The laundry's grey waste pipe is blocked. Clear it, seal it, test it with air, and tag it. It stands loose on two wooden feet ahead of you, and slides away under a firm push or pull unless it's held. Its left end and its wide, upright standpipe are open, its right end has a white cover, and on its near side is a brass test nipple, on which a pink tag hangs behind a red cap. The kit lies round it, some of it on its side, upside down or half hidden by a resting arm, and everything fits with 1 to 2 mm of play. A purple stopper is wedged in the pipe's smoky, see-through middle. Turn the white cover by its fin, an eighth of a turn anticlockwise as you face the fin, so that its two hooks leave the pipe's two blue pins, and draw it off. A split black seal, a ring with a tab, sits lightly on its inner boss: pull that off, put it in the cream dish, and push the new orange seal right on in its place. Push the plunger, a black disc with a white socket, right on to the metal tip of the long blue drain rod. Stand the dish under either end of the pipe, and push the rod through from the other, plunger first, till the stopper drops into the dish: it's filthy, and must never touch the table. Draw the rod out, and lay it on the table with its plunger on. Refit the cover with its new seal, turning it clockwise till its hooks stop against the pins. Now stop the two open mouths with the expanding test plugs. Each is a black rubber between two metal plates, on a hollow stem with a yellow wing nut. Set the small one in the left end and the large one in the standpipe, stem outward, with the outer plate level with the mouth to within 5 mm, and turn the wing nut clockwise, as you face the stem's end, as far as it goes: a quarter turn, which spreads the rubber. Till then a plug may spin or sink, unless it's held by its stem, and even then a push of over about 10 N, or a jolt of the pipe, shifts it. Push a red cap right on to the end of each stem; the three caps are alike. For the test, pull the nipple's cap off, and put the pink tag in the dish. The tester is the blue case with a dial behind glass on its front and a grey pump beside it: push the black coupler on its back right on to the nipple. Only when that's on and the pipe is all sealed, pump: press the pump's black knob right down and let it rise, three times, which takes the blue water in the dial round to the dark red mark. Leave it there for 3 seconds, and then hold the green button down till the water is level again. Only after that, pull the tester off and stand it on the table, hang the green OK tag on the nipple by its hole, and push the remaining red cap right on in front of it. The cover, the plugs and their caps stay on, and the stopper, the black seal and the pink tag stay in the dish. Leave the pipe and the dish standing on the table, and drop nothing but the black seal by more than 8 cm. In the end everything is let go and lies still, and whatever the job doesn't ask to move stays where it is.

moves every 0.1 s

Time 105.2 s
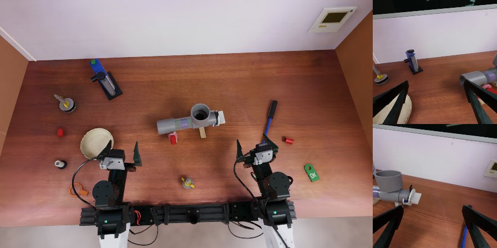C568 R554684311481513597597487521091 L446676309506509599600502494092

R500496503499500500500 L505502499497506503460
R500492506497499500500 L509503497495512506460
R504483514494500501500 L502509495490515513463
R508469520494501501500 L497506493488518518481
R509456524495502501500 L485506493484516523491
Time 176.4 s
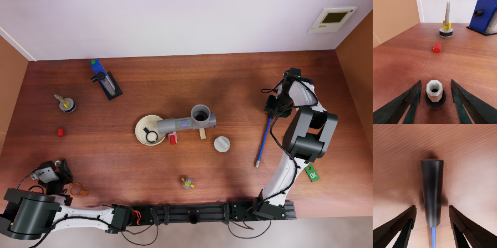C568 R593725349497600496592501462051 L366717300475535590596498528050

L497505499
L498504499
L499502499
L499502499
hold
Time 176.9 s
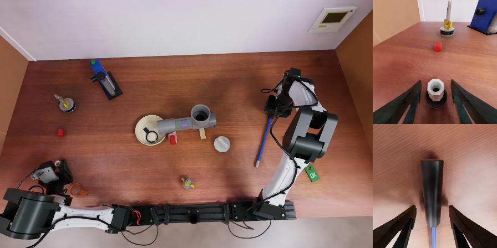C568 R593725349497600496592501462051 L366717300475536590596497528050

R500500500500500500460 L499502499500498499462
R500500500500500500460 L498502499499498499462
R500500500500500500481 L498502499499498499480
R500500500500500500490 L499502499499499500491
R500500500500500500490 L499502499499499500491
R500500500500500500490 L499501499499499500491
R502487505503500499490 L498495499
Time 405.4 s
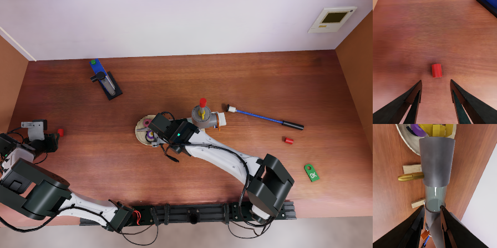C568 R498697321506586550486451586025 L359712327494577564600500509048

R501497503 L502514496497498496500
R501498503 L502514495497498496500
R501498504 L502514495497498496500
R501498504 L502514495497498496500
R501498503 L502514495497498496500
R501498503 L502514495497497496500
R501498503 L502511496498498497500
R501498503 L501507496498498498500
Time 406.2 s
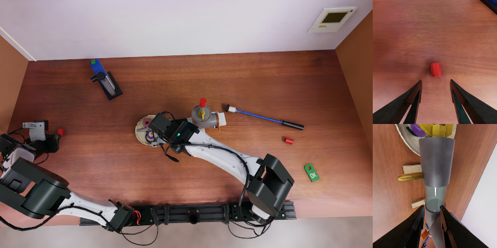C568 R498697321506587550487451586025 L360714326495577563600499509048

R501498503 L501506496498498498500
R500498503 L501506496498498498500
R500499502 L501506496498498498500
L501506496498498498500
L501506496498498498500
L501506496498498498500
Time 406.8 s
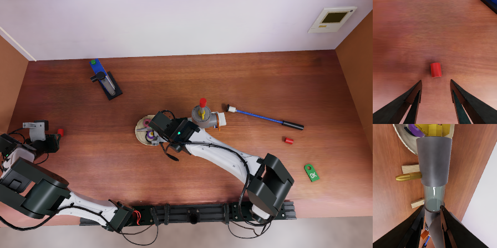C568 R498696322506587550488451587025 L360714326496577563600499509048

L501505496498498498500
L501504497
L500503497
L500503498
L500503498
L500502498
L500502498
L500502498
L499506500499496500500
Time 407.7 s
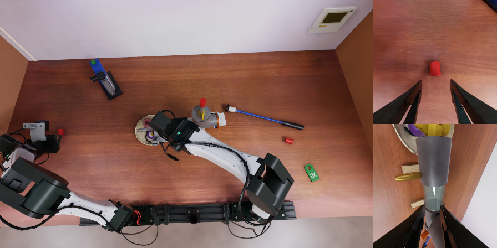C568 R498696322506587549488451587025 L360715326496578563600497509048

L498510502499494499500
L498514506499493499500
L499516509499494499500
L501515511498495499500
L501511508498496499500
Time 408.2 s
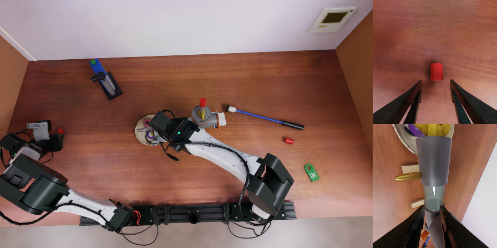C568 R498696322506587549488451587025 L359720328493578562599496516048

L500508507
L498506507500499501500
L499506508
L499506509
L499503509
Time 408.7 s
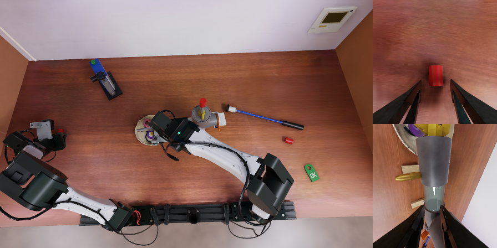C568 R498696322506587549488451587025 L360724330494579561598495517048

L498502508
L497500508501500503500
L496498507501500503500
L497498505
L498498504
